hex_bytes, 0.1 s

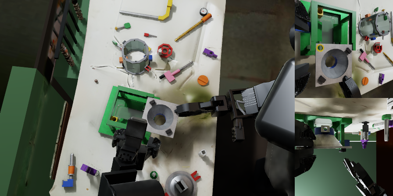R 105 1011 265, -99 0 -13, 0 -100 0, 5. L -25 963 176, 14 82 55, 97 0 -25, 65. Camera 1105, 0 96 30, 100 0 0

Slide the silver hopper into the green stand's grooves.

7F980381A800800800FFF800800800800800800349
